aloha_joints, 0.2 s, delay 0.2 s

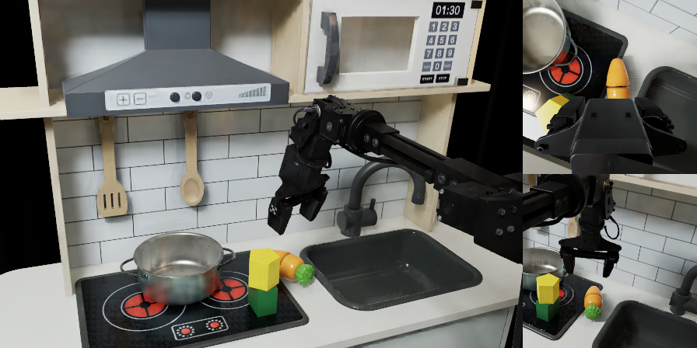R joints 0 7 -8 5 76 -20, 366 12 109, 26 8 -96, 32 -95 1, 51. Camera -184 344 425, 83 -42 -37, -44 -90 4
[-0.005, 0.116, -0.139, 0.090, 1.330, -0.345, 0.99]

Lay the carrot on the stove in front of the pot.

[-0.033, 0.234, -0.113, 0.120, 1.223, -0.416, 1.00]
